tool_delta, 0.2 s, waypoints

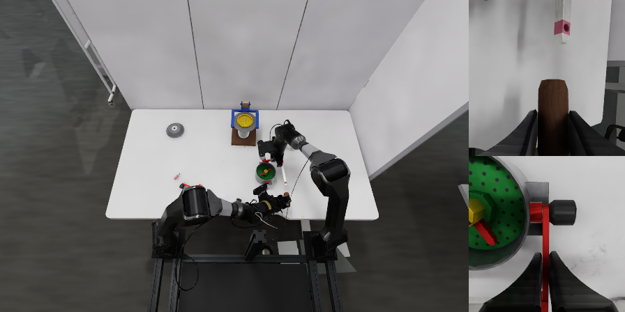R 185 974 509, -6 100 -2, -8 2 100, 5. L 220 967 307, 73 57 39, 58 -81 11, 24. Camera 1043, 1 88 47, 100 -1 0

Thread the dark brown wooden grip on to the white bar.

R500499500499501501495 L524501518492523504497
